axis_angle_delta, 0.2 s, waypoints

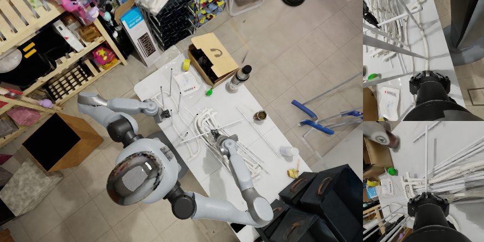R 396 -76 76, 10 41 -90, -31 -85 -42, 9. L 229 210 16, 26 -25 -93, -91 26 -33, 14. Camera 166 -11 1401, 8 10 -99, 77 -64 0

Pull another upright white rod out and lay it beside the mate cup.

right position: -0.6 -2.1 5.8; rotation: -0.63 -0.68 0.38 0.3; gripper: 0.0
left position: -0.6 0.2 -0.5; rotation: 0.02 0.87 0.49 1.1; gripper: 0.0
